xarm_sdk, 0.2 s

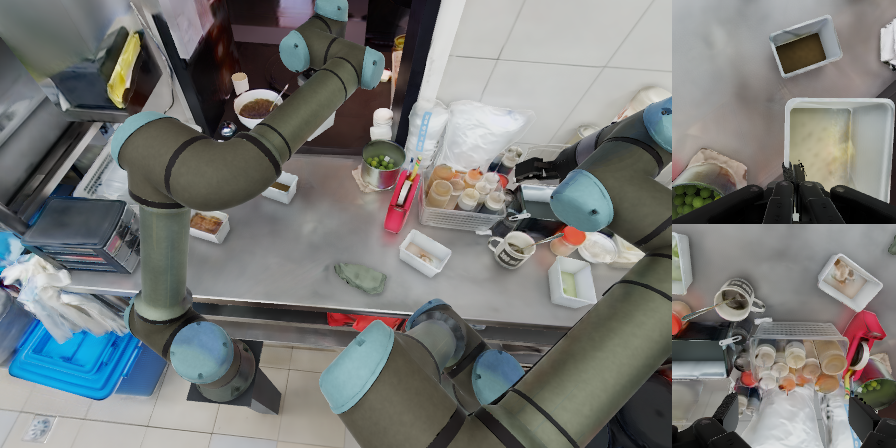R 369 -371 417, 47 0 -88, 2 100 1, 87. L 691 132 287, 6 9 -99, 61 79 11, 3. Camera -141 31 957, 55 3 -84, 9 -100 2
right.set_servo_cartesian([369.5, -370.8, 416.9, 179.5, 27.9, 178.6])
right.set_gripper_position(849)
left.set_servo_cartesian([691.2, 131.5, 286.9, 173.7, -0.2, 142.5])
left.set_gripper_position(29)

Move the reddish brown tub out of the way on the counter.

left.set_servo_cartesian([648.0, 131.4, 315.1, 173.7, -0.2, 151.6])
left.set_gripper_position(1)
